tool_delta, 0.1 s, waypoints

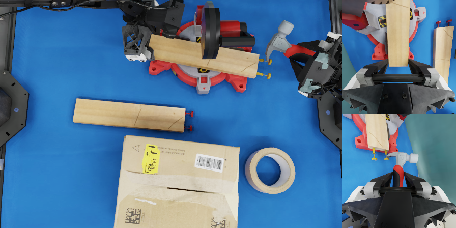R 326 704 316, -38 63 68, 26 -63 73, 36. L -39 726 350, 33 94 -7, -20 0 -98, 60. Camera 784, 1 97 23, 100 -1 0

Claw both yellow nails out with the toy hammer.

R509516491498500502479 L501500500500500500485
